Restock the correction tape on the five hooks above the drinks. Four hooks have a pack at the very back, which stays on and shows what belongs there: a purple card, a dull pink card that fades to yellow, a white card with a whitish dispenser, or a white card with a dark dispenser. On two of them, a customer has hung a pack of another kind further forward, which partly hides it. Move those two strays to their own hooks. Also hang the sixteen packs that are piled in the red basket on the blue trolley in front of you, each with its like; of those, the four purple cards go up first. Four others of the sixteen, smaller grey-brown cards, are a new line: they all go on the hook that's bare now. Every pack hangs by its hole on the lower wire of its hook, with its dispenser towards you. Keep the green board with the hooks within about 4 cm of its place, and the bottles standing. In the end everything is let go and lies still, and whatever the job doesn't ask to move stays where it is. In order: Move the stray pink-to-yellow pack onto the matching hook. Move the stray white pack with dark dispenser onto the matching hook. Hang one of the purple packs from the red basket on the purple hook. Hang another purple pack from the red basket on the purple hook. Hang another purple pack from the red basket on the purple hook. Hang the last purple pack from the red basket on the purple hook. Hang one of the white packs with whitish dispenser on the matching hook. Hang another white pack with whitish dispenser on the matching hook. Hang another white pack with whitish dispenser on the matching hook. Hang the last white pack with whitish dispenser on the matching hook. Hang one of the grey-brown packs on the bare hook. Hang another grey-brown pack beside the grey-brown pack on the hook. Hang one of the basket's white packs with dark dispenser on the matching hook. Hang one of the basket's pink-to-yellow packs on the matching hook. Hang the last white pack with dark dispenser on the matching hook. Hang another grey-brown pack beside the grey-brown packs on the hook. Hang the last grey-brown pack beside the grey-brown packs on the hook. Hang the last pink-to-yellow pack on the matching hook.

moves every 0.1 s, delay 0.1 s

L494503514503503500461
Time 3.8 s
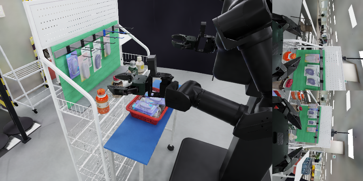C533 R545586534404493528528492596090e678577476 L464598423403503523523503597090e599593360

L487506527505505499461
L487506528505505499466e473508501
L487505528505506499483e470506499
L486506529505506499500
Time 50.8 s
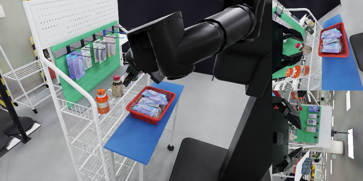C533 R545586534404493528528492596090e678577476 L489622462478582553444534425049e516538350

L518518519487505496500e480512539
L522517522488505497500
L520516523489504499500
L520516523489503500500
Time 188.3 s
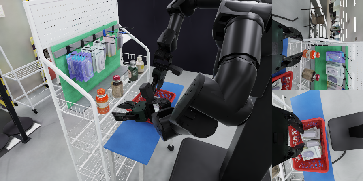C533 R527659491492600500443496418056e570543548 L470635418413529540542500591054e544561334

R508529505498500495500
R505526502
R501521502
R500516500
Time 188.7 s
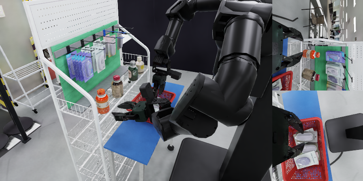C533 R531670493499600497443497418056e570549545 L470635418413529540542500591054e544561334

R501514501
R501508501501500500466e503509499
R500503501501500500466e503506501
R500500500499500500474
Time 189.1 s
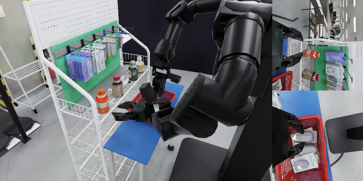C533 R531675493499600498443498418043e570552543 L470635418413529540542500591054e544561334

R499500500499500500487
R499500501500500500487
R499500500500500500487
R500492500500500501490
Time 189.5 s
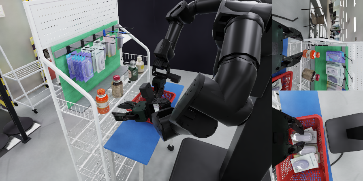C533 R531675493499600498443498418037e570552544 L470635418413529540542500591054e544561334

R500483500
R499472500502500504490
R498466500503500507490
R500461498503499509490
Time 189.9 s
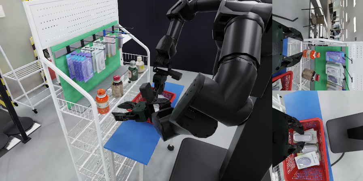C533 R531669493497600499442498418037e571549547 L470635418413529540542500591054e544561334

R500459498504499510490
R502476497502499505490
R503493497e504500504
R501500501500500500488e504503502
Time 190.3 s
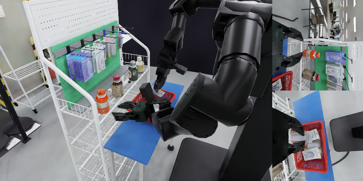C533 R531655493486599504444495418032e574543551 L470635418413529540542500591054e544561334

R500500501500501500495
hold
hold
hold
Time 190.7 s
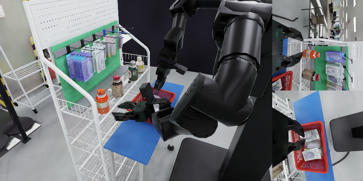C533 R531655493486599504443495418024e574544551 L470635418413529540542500591054e544561334

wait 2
R494512507502496495534
R487523514503493491534
R484521516503494493526
R488525515503496494509
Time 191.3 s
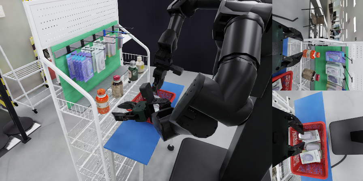C533 R528660495493600505449501414051e571544548 L470635418413529540542500591054e544561334

R492532512503496494500
R495522509502498496500
R498516506
R499517502e503515496
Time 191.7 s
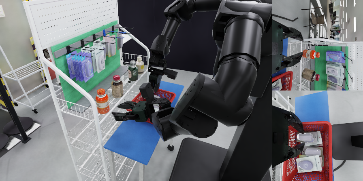C533 R525669499499600508452506412057e567548542 L470635418413529540542500591054e544561334

R502519501e504517497
R502516501
R499508501500500500466
R500503500500499500466
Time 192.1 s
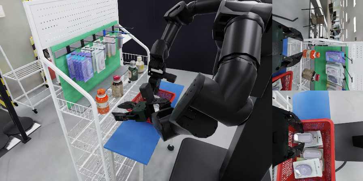C533 R525676500499600508452507412053e568553540 L470635418413529540542500591054e544561334

R500500500500500500474
R504503502500500500487
R504503502500500500487
R504503502501500499487
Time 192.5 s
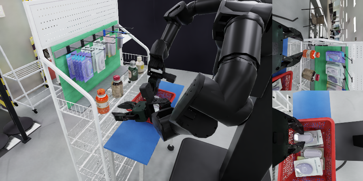C533 R524675499498600507452506412037e567553540 L470635418413529540542500591054e544561334

R503494501
R503485501501500500490
R500472500502500504490
R499465499503499507490
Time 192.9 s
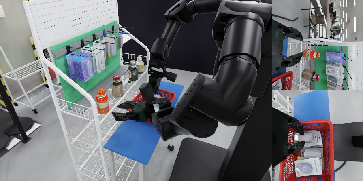C533 R525671500498600509452507413037e568551542 L470635418413529540542500591054e544561334

R500459496503499509490e513485521
R500457496504499510490e515486520
R501474494501499506490
R501491495
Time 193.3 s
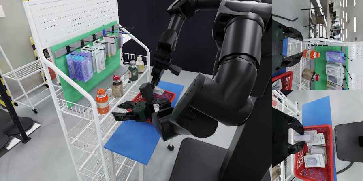C533 R524656500486598514452506413037e573545549 L470635418413529540542500591054e544561334

hold
hold
hold
R496485508497501508490
R493471517495502515490
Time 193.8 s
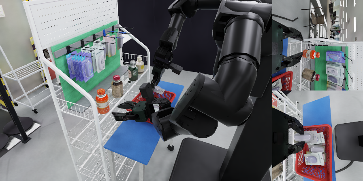C533 R524654500483598513452503412037e575544552 L470635418413529540542500591054e544561334

R495465521494502517490
R496465517493501518490
R495465519493501518490
R496466519493502517490
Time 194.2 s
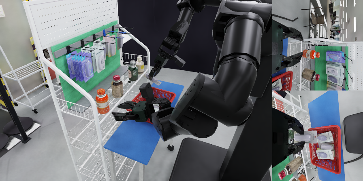C533 R520640508459591505452483414037e591539563 L470635418413529540542500591054e544561334

R494465520494503518490e550499517
R495465520496503519490e549502513
R495466519497504518490
R495466519498505518490
